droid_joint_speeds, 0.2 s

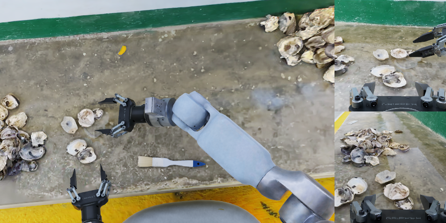R joints -37 84 -18 63 2 -6 -40, 436 226 33, 14 87 -47, 99 -16 0, 79. L joints 107 -69 -19 -108 -18 -9 -21, 290 265 36, 88 10 -47, 11 -99 0, 72. Camera 167 53 1207, 22 -2 -98, -10 -100 0

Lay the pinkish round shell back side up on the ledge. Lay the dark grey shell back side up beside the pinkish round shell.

[0.16, 0.20, -0.24, -0.42, 0.13, 0.19, 0.20, 0.25, -0.32, -0.02, 0.01, 0.25, -0.07, 0.08, 0.07, 0.30]
